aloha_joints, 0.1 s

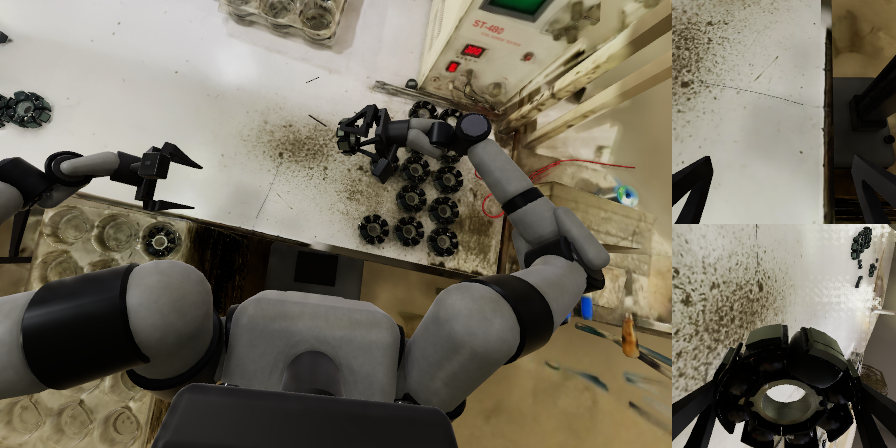R joints -40 54 -48 -103 -40 -52 -15, 450 -32 158, 4 86 -51, 9 51 86, 83. L joints -56 104 -83 -106 35 -38 -62, 281 300 154, 1 -74 -67, -100 -1 -1, 89. Torso joints 589. Base. Camera 152 15 742, 15 -6 -99, 13 -99 8
[-0.972, 1.821, -1.443, -1.843, 0.605, -0.660, -1.085, 0.98, -0.700, 0.948, -0.834, -1.797, -0.696, -0.906, -0.269, 0.92, 0.589, 0.000, 0.000, 0.000]

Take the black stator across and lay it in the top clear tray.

[-0.900, 1.696, -1.407, -1.777, 0.778, -0.721, -1.137, 1.00, -0.582, 0.943, -0.802, -1.872, -0.811, -0.876, -0.085, 0.46, 0.589, 0.000, 0.000, -0.001]
